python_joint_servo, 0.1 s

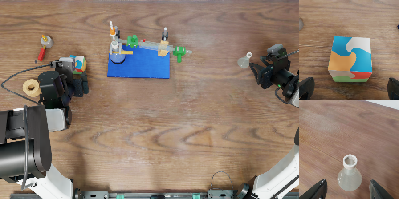R joints -27 117 56 15 -49 -37, 450 -345 74, 76 45 -47, 50 -86 0, 46. L joints 8 106 33 40 10 7, 419 287 56, 84 -4 -54, -5 -100 0, 78. Camera 31 33 906, 32 -1 -95, -1 -100 1
right.servo_j([-0.475, 2.038, 0.984, 0.259, -0.851, -0.646])
right.gripper.move(0.046)
left.servo_j([0.140, 1.846, 0.568, 0.696, 0.172, 0.113])
left.gripper.move(0.078)

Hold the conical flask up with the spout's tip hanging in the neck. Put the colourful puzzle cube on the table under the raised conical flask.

right.servo_j([-0.463, 2.059, 0.989, 0.297, -0.825, -0.622])
left.servo_j([0.149, 1.878, 0.597, 0.695, 0.204, 0.127])
